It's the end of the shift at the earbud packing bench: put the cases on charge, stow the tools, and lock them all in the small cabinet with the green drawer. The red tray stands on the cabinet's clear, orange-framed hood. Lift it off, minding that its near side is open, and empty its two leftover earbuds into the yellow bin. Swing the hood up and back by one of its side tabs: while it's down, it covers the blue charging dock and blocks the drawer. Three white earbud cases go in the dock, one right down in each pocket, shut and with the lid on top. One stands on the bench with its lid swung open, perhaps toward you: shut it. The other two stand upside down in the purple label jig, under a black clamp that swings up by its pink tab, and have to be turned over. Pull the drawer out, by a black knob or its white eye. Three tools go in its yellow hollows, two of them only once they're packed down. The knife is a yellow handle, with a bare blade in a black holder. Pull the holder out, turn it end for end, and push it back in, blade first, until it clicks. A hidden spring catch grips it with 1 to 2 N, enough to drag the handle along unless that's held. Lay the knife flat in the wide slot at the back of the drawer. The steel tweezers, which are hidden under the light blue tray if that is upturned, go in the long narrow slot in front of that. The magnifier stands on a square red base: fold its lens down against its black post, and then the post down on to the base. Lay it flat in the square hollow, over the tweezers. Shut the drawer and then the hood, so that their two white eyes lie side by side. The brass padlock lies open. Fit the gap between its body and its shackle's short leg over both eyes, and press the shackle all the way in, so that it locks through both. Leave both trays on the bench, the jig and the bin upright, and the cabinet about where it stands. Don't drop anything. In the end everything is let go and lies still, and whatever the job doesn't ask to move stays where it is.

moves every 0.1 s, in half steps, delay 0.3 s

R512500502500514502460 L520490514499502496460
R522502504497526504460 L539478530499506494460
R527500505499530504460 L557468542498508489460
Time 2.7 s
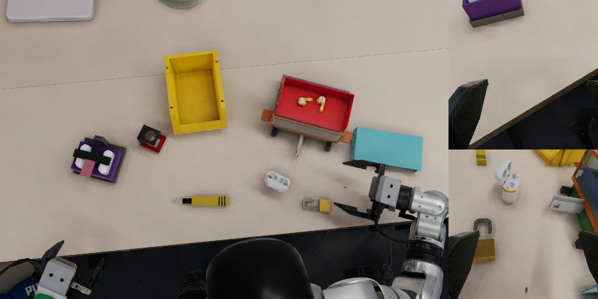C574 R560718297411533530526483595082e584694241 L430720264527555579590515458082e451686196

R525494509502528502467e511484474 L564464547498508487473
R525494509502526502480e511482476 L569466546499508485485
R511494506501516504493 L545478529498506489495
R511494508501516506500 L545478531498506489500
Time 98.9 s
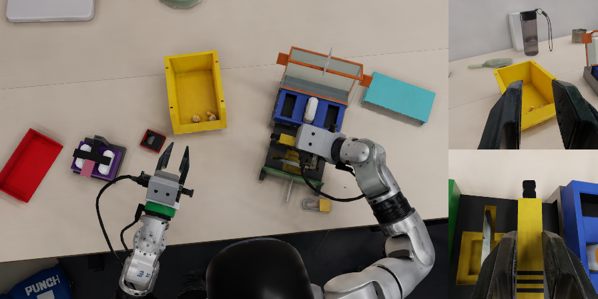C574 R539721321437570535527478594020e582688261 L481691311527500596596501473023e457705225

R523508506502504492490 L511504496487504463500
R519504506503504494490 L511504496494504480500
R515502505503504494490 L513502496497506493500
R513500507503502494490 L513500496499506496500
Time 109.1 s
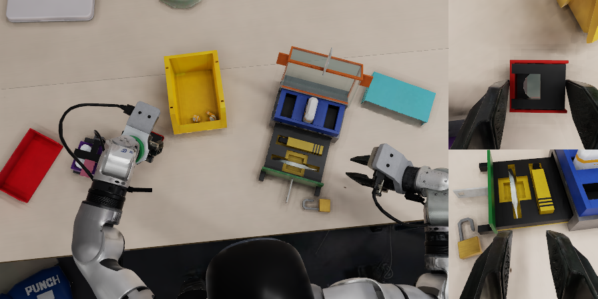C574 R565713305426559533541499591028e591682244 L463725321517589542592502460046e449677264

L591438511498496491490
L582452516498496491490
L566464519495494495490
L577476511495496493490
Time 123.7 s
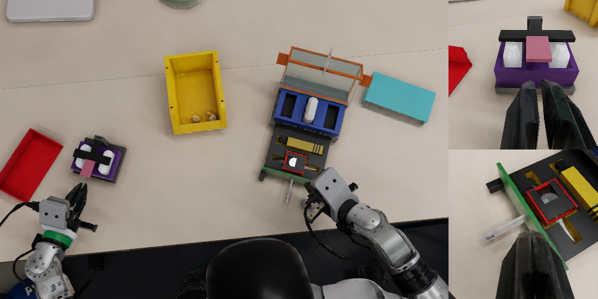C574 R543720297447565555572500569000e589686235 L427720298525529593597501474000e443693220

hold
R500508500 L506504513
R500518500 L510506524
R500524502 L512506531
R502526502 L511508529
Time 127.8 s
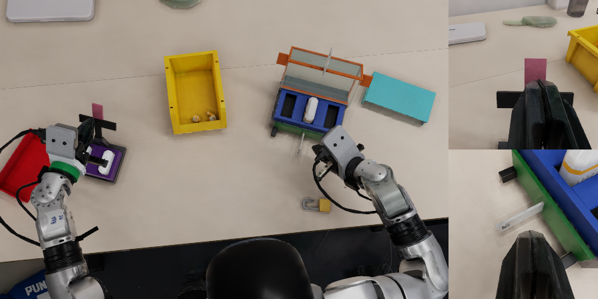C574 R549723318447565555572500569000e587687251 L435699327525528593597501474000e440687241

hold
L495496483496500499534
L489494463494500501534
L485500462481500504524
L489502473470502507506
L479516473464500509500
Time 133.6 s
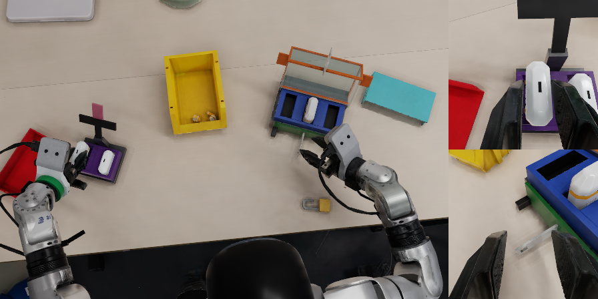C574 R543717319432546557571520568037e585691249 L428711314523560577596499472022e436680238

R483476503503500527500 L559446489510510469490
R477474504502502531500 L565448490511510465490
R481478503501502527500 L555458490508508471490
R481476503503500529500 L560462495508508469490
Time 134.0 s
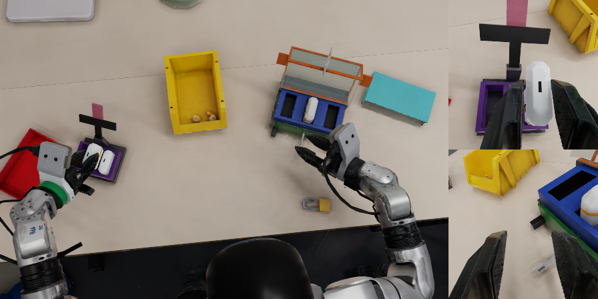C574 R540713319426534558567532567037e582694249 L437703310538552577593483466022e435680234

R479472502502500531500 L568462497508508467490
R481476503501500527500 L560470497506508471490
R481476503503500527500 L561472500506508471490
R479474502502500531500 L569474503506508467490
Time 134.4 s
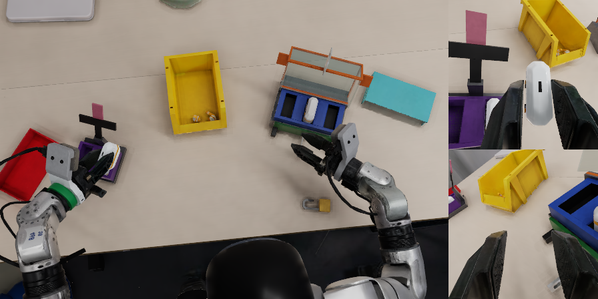C574 R537710319422520559561543566037e580697248 L448697310550540577586468461022e436682233

R479478502503500529500 L565474502508510469490
R482476501503500527500 L564474504508510471490
R480474500503500529500 L570476507508510469490
R480476500501500527500 L568478507508508471490
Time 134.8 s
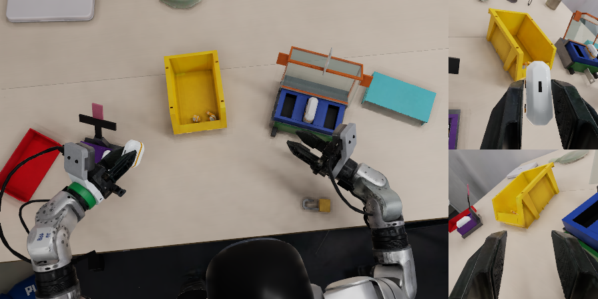C574 R534706320420508560555551566037e577699248 L460694310560528575577454456022e438687234

R479474502501498529500 L570482505506510471490
R477474502502498531500 L576480506506512469490
R480476500503500527500 L568480505506510471490
R480476500503500529500 L570480507508510471490
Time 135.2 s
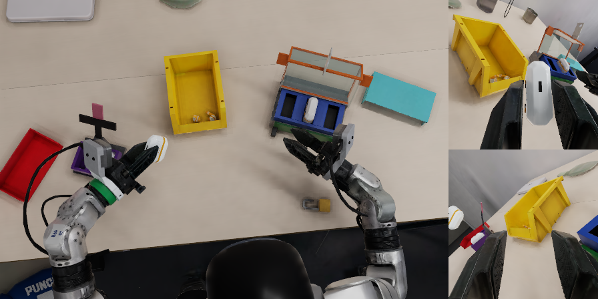C574 R532703320421496561547558566037e574702247 L470691311566515574567444451022e443693236

R476474499502498531500 L577480511508512467490
R478476498503498527500 L566482508508510471490
R478476498503498529500 L563484512506510471490
R474474497502498533500 L570484517506512467490
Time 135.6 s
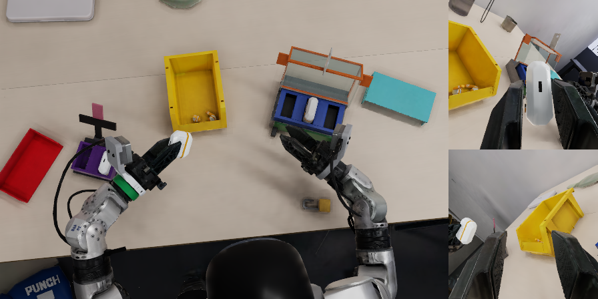C574 R529699321424482562538565566037e570704247 L483688313572499570553435445022e449698239

R476478497501498527500 L558488515505510473490
R472478497501496529500 L560490518505512473490
R470472498502496533500 L565488523506512467490
R472478497503496527500 L553488518507510475490
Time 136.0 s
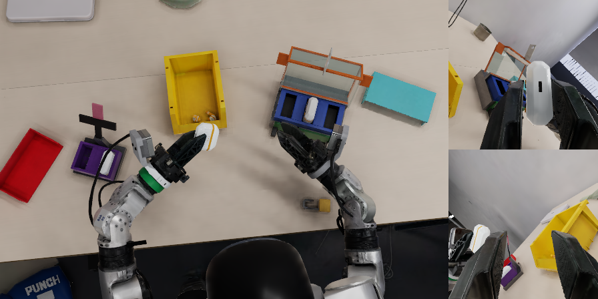C574 R527696321429469563528570566037e565706247 L494686316573483566537429440022e456703243

R472478497503496527500 L551492522507510475490
R468476496502496531500 L558488527508512469490
R473478495501496527500 L551490522505510474490
R472476499503496525500 L543496520504510478490
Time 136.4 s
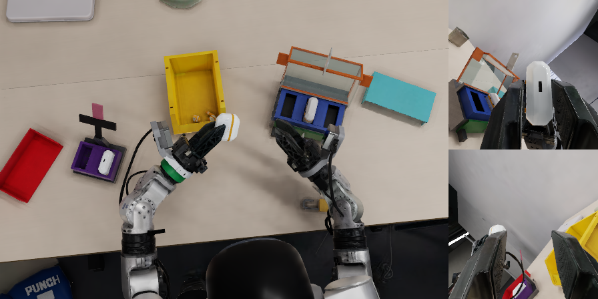C574 R525692322435459564519573566037e561708248 L501684320572469562523426436022e464704248

R465472499503496527500 L543492520506510477490
R467472502503496525500 L543490518506510479490
R467476504501494515500 L529496506504508489490
R466478508500494508500 L516498499503506496490
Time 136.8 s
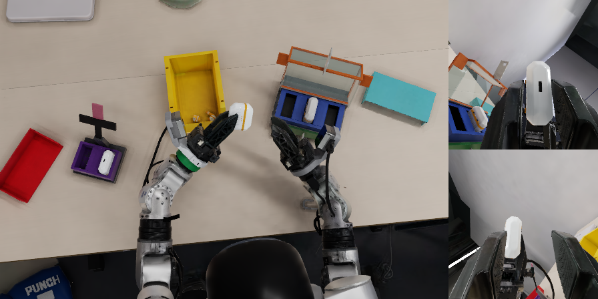C574 R522689323444448564508574567037e556709248 L509682325568455557507426433022e469703253

R466478508501494506500 L515494495502506498490
R471484503501494506500 L516492493502506498490
R471486501501492504500 L516490493504506499490
R471486503501492504500 L518492493504506501490
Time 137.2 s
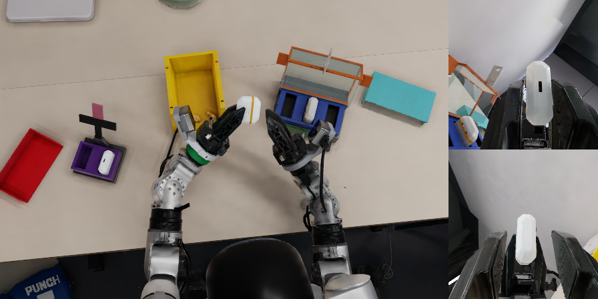C574 R520685325447445565504574567037e553709250 L510683327566451557503426433022e472702256

R469484502502492502500 L513492494
R469484502502494502500 L507496497
R469484502502494502500 L504496499
R474488499502494502500
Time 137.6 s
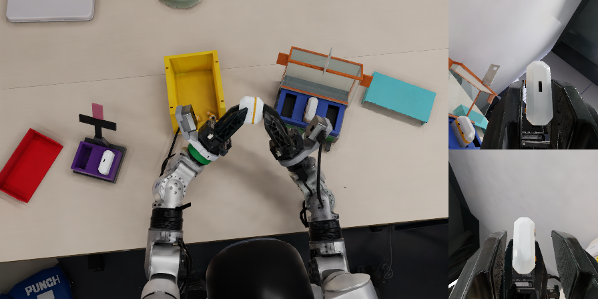C574 R519684327447444565504574567037e552709252 L512682326568451555501426432022e472702256

R476492495502492502500
R477494492502492502500
R477492492502492502500
R477490492502492502500
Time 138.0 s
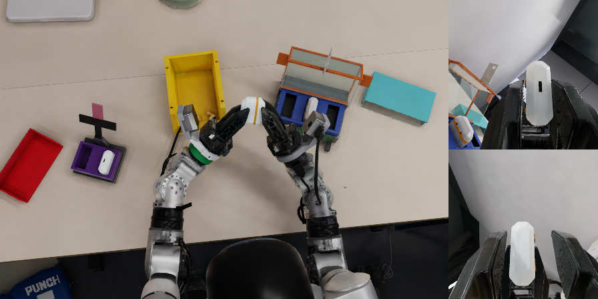C574 R518683328448444565503575567037e551709253 L512682326568451554501427432022e473702257

R477490492502492502500
R481492492502494500500
R489494494
R494496497
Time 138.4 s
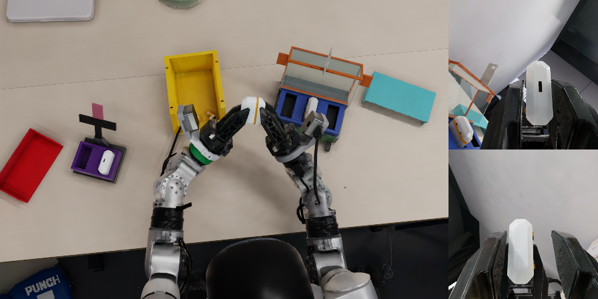C574 R516683328447444564502575567037e551709254 L512682326568451554501427432022e473702257

hold
hold
hold
R500500500500500500463
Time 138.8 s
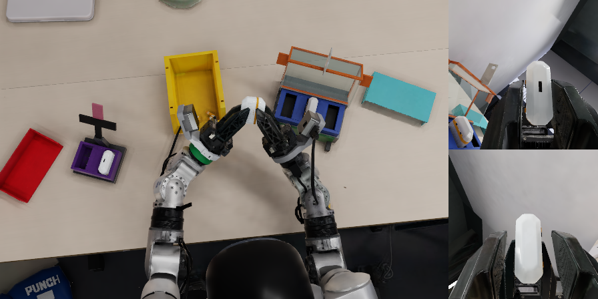C574 R515682327446444563501574567037e550709254 L512682326568451554501427432022e473702257

R500500500500500500463
R500500500500500500478
R500502500500500500480
R500502500500500500480
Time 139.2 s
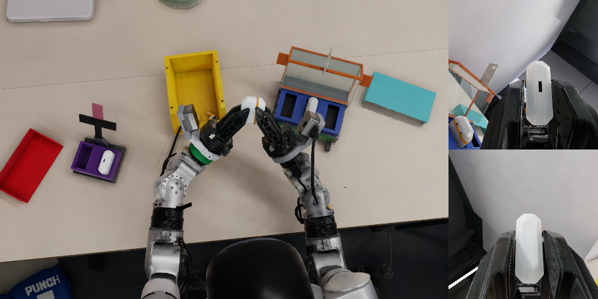C574 R515682327446444563501574567022e550709254 L512682326568451555501427432022e473702257

R500502500500500500480
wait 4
L500500500500500498514
L498500500500500498514
L498500500500498500511
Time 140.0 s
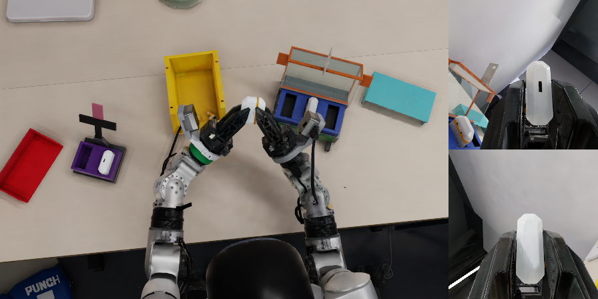C574 R515682327446444563501574567022e550709254 L512682326568451554502427432022e473702257

L498504502
L498504502
L498504502
L498504502
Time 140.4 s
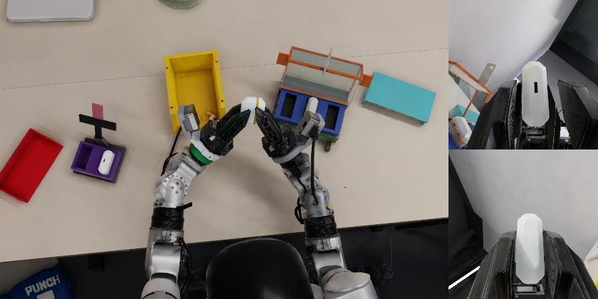C574 R515682327446444563501574567022e551709254 L512681326568450554501427431033e473702256

R519502508494506489490 L482516486
R538506513486512475490 L466528473
R552508516480516468490 L445530477498498512500
R558504517480520468490 L437522490498496522500
R554506516480520468490 L435514508494492531500
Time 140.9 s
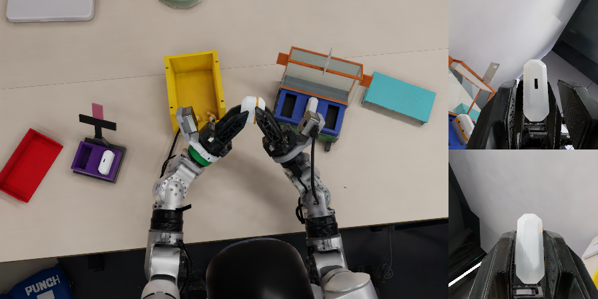C574 R517684328443451566508576564022e553708253 L510685324568452556503426433033e470702255

R552506518480520468490 L441510519493490535500
R550508518478518467490 L439508521493488537500
R548510517478520467490 L438508517492488539500
R544510517478520467490 L433512510492488541500
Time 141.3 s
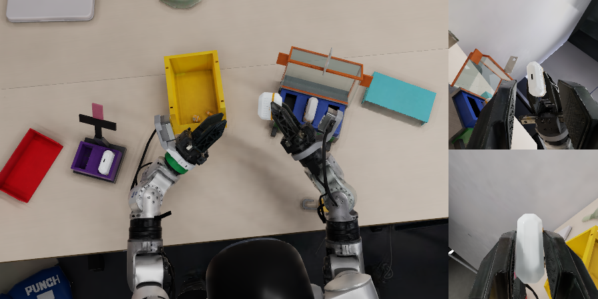C574 R525686331443473578532579552022e560707253 L499689325573467560519426436033e462701252

R541508518480520468490 L432512505492488541500
R539508518480520468490 L424512502492486541500
R537510517480520468490 L425510498492486541500
R535510517480520468490 L422510495494486542500
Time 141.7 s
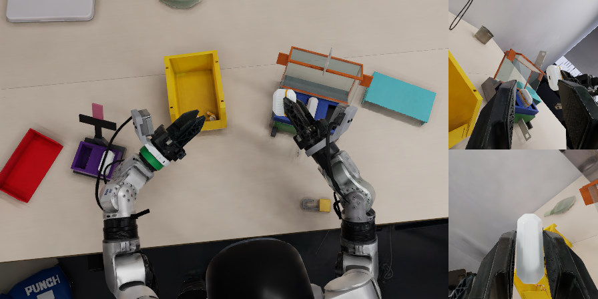C574 R533689335450499586557575534022e565704255 L486693326574492567545431443033e453696251

R535510519480520466490 L416510494494486542500
R530514516478520465490 L416514490492486541500
R526518515476520465490 L417516488492486541500
R522524514476520465490 L418518484494486542500
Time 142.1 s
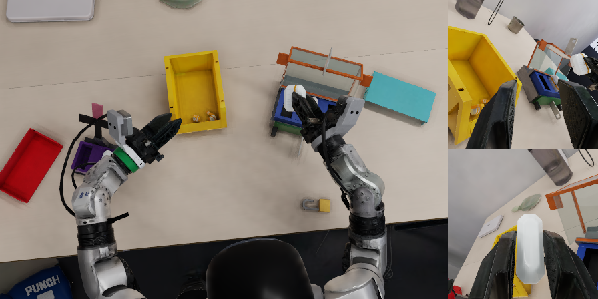C574 R537691338460517590573565520022e568702260 L474695326569511571562441448033e447692249

R522526514476520465490 L418524482492486541500
R518532514476520465490 L423528479492486541500
R516534511476520465490 L423530477492486541500
R510538510476522465490 L424534473494484544500
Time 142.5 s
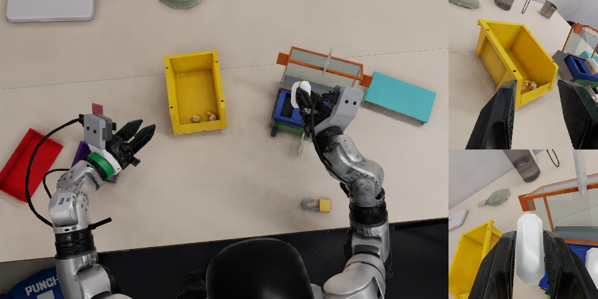C574 R540694340476536590587549503022e567698266 L461699323558531575579457456033e441687245

R506540509476522465490 L426534472496484544500
R511528508484516475490 L448518482498490530500
R511526506488514477490 L456510485501490525500
R507524505488514479490 L456514485501490525500
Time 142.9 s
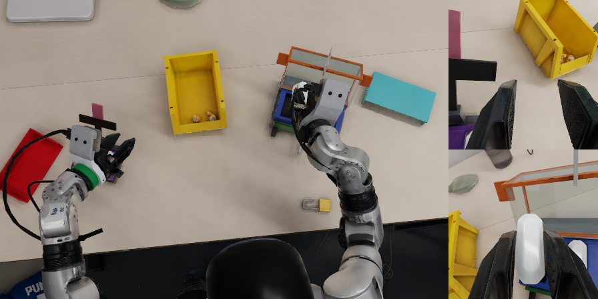C574 R540700342494551586595530489022e564696271 L450708317543549576590475464033e438684240

R502522509490514480490 L455518481499490526500
R505518507491512482490 L458506488502490523500
R507518505493512484490 L463504489503492519500
R505512505494512487490 L467502492501492515500
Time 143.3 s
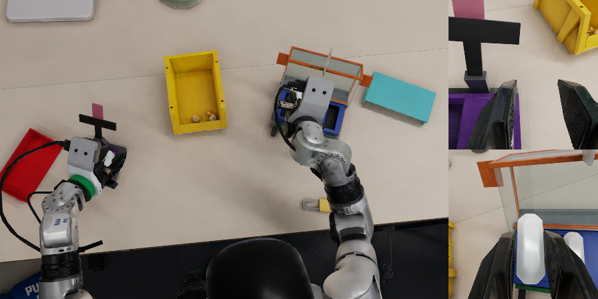C574 R538705342506559581597515481022e559695274 L444713313534556575594488467033e437684236

R505510505494510489490 L469500494501492515500
R505508507496510489490 L471498494502492513500
R505508507496510491490 L471500492502494513500
R503508505498510491490 L471498492502494513500
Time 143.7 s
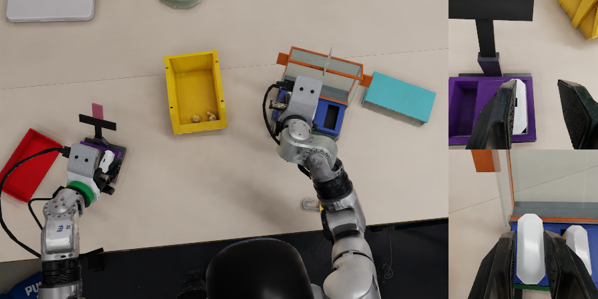C574 R538708342513561578597507478022e556695276 L442715312529559575595493469033e437684233

R505506505498510491490 L471498494504494513500
R507502505499508494490 L474496497502494511500
R509496506501506496490 L478490500503494507500
R509494506 L480490500503494505500
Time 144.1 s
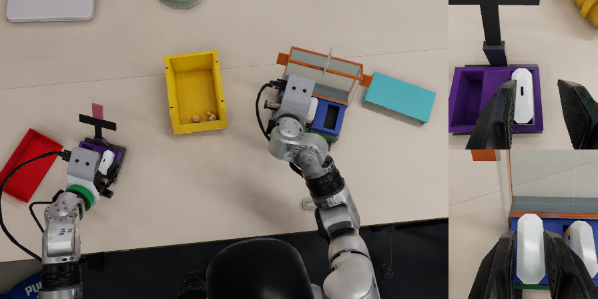C574 R537711342519563575597501474022e554694277 L441718310525561575595498470033e437684232

R507492505 L482490501503496505500
R507492505 L482490501503496505500
R507492505 L482488501503496505500
R507494505 L484492501
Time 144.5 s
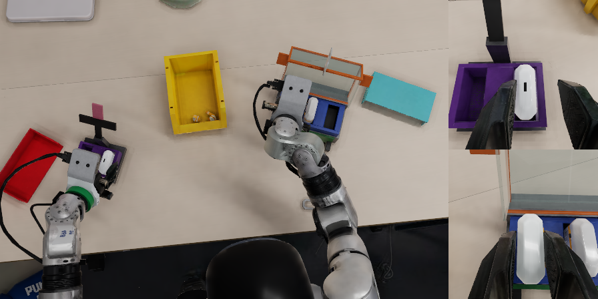C574 R537711342521563575596499474022e553694277 L440718310523561576596500471033e437684231

R506496503 L490496500
R504496501 L494498501
R502498500
hold
